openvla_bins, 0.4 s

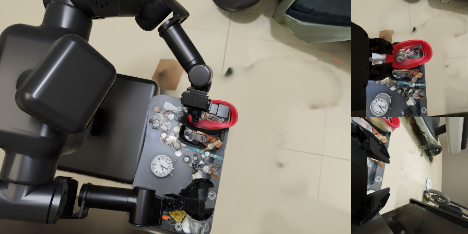R 163 332 1062, 82 10 57, -3 99 -13, 82. L 101 -20 1143, 13 15 98, -27 96 -11, 29. Camera 1277, -1 -14 -99

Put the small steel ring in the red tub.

128 128 128 128 128 128 255 113 125 120 126 129 120 92
